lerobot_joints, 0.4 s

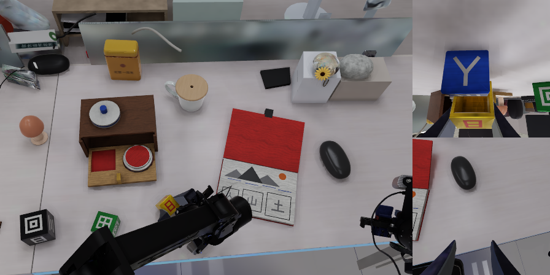R joints -38 55 51 -49 -18 -22, 233 -430 170, 63 -14 -77, -21 -98 0, 39. L joints -56 131 101 -72 -46 72, 312 30 44, 52 49 -70, -68 73 0, 38. Camera 30 15 865, 49 -9 -86, -7 -100 7
{"right_j1.pos": -38.0, "right_j2.pos": 55.0, "right_j3.pos": 51.2, "right_j4.pos": -49.0, "right_j5.pos": -18.2, "right_j6.pos": -21.5, "right_grip.pos": 45, "left_j1.pos": -56.3, "left_j2.pos": 130.8, "left_j3.pos": 101.4, "left_j4.pos": -72.0, "left_j5.pos": -45.6, "left_j6.pos": 72.5, "left_grip.pos": 43}

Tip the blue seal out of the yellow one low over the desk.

{"right_j1.pos": -38.0, "right_j2.pos": 55.0, "right_j3.pos": 51.2, "right_j4.pos": -49.0, "right_j5.pos": -18.2, "right_j6.pos": -21.5, "right_grip.pos": 46, "left_j1.pos": -53.1, "left_j2.pos": 126.5, "left_j3.pos": 100.4, "left_j4.pos": -70.1, "left_j5.pos": -40.9, "left_j6.pos": 78.6, "left_grip.pos": 0}
